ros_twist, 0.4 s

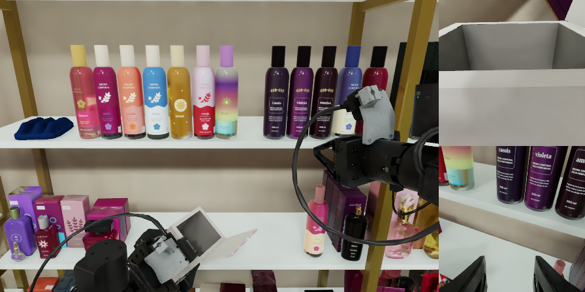R 337 -197 339, 91 37 -16, 39 -92 7, 37. L 370 63 114, 84 -54 -4, -45 -64 -62, 82. Camera -124 -7 498, 95 -1 -32, -1 -100 0

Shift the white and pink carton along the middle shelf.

right_twist: {linear: {x: 0.050, y: -0.064, z: 0.077}, angular: {x: 0.10, y: -0.15, z: -0.20}}
right_gripper: {position: 0.038}
left_twist: {linear: {x: 0.046, y: 0.022, z: 0.000}, angular: {x: -0.28, y: 0.22, z: 0.06}}
left_gripper: {position: 0.070}
